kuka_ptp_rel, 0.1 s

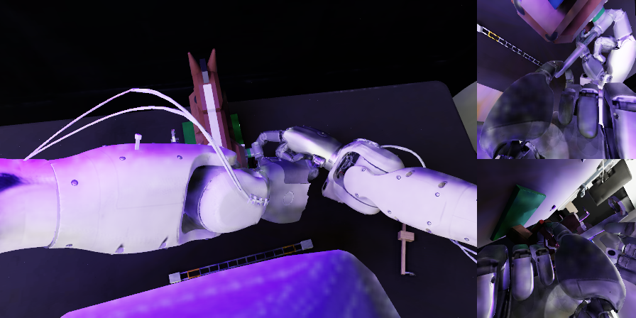R joints 72 -45 -12 78 -62 -18 19, 485 -67 96, -4 82 -57, -100 -5 0, 13, tips -45 -81 192, -43 -105 197, -27 -77 97, -7 -80 92, 12 -87 82. L joints 116 -14 -39 100 -126 -3 5, 393 -72 152, 43 2 -90, 8 -100 1, 10, tips -43 82 186, -42 106 191, -27 81 96, -7 82 90, 12 88 79. Camera 173 13 798, 42 -6 -91, -13 -99 0

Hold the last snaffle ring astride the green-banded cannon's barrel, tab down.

R: PTP_REL {A1 0.25, A2 -0.08, A3 -0.17, A4 0.27, A5 -0.30, A6 0.01, A7 -0.51}
R: GRIP(26.8)
L: GRIP(0.5)
